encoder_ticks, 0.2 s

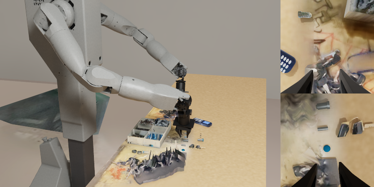R joints -48 -18 57 46 21 -14 70, 706 -106 92, -2 25 -97, 100 5 0, 31. L joints 45 50 -71 -81 12 30 51, 583 240 109, 7 -32 -95, -98 -22 0, 38. Torso joints -87. Base. Camera 1063 -1591 874, -35 87 -34, 93 38 0
1502,1841,2693,2575,2289,1894,2841,31,2555,2618,1237,1125,2182,2385,2625,38,-87,0,0,2048

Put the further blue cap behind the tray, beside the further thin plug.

1505,1794,2683,2640,2284,1879,2865,32,2555,2618,1237,1125,2182,2385,2625,39,-87,0,0,2048
